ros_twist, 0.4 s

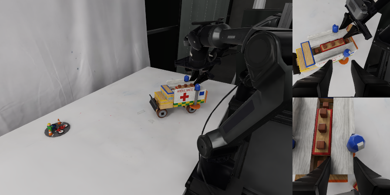R 225 -120 140, 39 47 -79, 76 -65 -1, 39. L 175 33 253, 23 -64 -73, -90 -43 10, 35. Camera -47 715 497, 50 -73 -47, -83 -56 0

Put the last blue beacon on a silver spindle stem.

right_twist: {linear: {x: 0.004, y: 0.003, z: 0.003}, angular: {x: 0.01, y: -0.02, z: 0.00}}
right_gripper: {position: 0.051}
left_twist: {linear: {x: 0.000, y: 0.000, z: 0.000}, angular: {x: 0.00, y: 0.00, z: 0.00}}
left_gripper: {position: 0.036}
